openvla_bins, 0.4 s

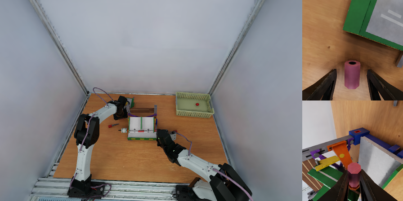R 47 201 826, -25 -29 92, -1 96 29, 15. L -237 140 1022, -6 42 90, 97 -19 15, 46. Camera 895, 0 -63 -77

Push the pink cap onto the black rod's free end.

128 128 128 128 128 128 0 128 127 126 128 128 128 0
